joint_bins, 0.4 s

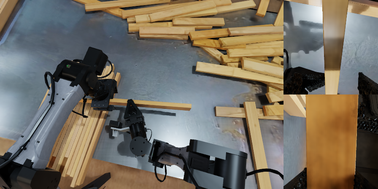R joints 64 118 45 68 60 -92, 323 10 127, 100 6 -4, 3 12 99, 46. L joints -28 118 110 -77 17 -103, 343 76 148, -6 -29 -95, 96 -28 2, 66. Camera 141 6 750, 32 -7 -94, -18 -98 1

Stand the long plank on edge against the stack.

128 127 128 128 130 128 3 128 128 128 128 128 128 180
